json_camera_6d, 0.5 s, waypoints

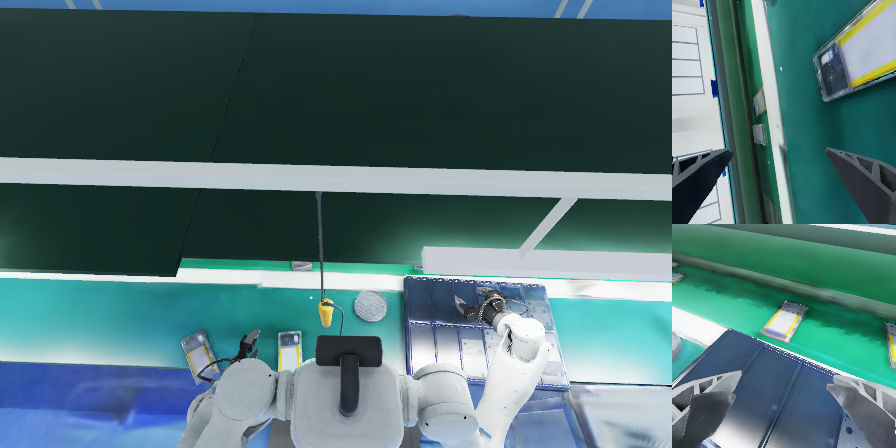R 438 236 1166, -29 -32 90, 93 -31 19, 79. L -249 367 1106, 25 -44 86, -17 86 48, 79. Camera 1244, 0 -57 -82
{"right": {"position": [0.438, 0.236, 1.166], "rotation": [-0.223, -0.894, -0.388, 0.930, -0.315, 0.189], "gripper": 0.079}, "left": {"position": [-0.249, 0.367, 1.106], "rotation": [0.953, 0.265, -0.145, -0.165, 0.859, 0.484], "gripper": 0.079}}

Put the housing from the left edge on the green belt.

{"right": {"position": [0.438, 0.236, 1.166], "rotation": [-0.223, -0.894, -0.388, 0.930, -0.315, 0.189], "gripper": 0.079}, "left": {"position": [-0.231, 0.358, 1.104], "rotation": [0.955, 0.241, -0.171, -0.118, 0.841, 0.529], "gripper": 0.078}}
